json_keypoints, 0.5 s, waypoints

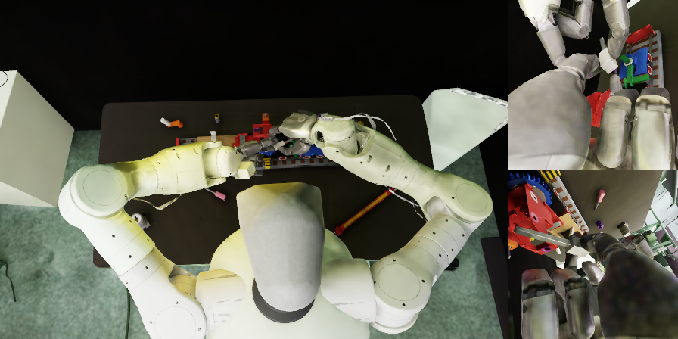R 427 -33 248, -11 42 -90, -91 -40 -7, 11, tips -28 -87 194, -25 -103 195, -15 -76 99, 4 -80 92, 22 -87 79. L 427 -16 249, 26 -96 -10, 1 10 -99, 27, tips -34 86 194, -32 120 193, -12 79 97, 5 80 91, 24 86 80. Camera 3 52 1301, 32 -1 -95, -7 -100 -1
{"right": {"points": [440.2, -83.0, 356.7, 441.4, -26.9, 249.4, 412.9, -39.4, 247.1], "thumb": [-28.0, -87.0, 194.4], "index": [-25.5, -103.2, 195.1], "middle": [-15.5, -75.7, 99.5], "ring": [3.7, -80.2, 92.1], "little": [22.1, -87.1, 79.1]}, "left": {"points": [396.6, 99.9, 261.0, 427.5, -13.1, 226.3, 427.1, -17.9, 272.6], "thumb": [-33.9, 86.5, 194.1], "index": [-32.0, 120.2, 193.3], "middle": [-12.3, 79.2, 97.4], "ring": [5.3, 80.3, 91.2], "little": [24.5, 85.6, 80.4]}}

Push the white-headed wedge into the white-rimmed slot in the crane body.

{"right": {"points": [440.3, -83.0, 356.8, 438.0, -28.5, 249.3, 416.6, -37.8, 247.6], "index": [-25.4, -103.1, 195.1], "middle": [-15.4, -75.6, 99.5], "ring": [3.8, -80.2, 92.2]}, "left": {"points": [395.6, 84.7, 259.1, 426.7, -28.3, 223.5, 426.2, -33.2, 271.9], "thumb": [-33.9, 86.7, 194.0], "index": [-31.7, 119.4, 193.0], "middle": [-12.2, 79.1, 97.4]}}
